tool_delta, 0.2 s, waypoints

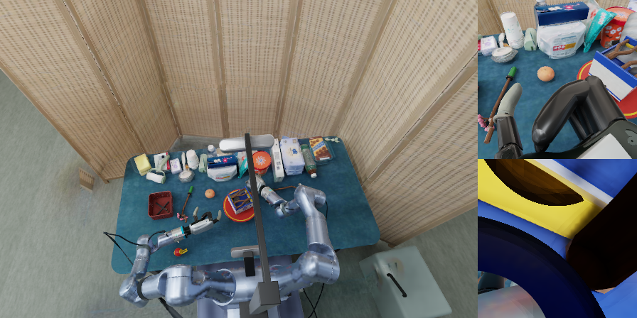R 87 1259 638, 19 94 28, -83 0 55, 74, tips -12 79 134, -20 144 145, -32 80 99, -43 85 79, -59 88 69. L -168 1156 453, 11 50 86, 99 0 -13, 99, tips 19 69 140, 28 158 142, 27 81 76, 46 85 70, 60 86 57. Camera 1324, -1 84 54, 100 2 0

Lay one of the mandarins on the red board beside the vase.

R500501502500500500499l500500500 L500500500500500500506t500500500i500499500
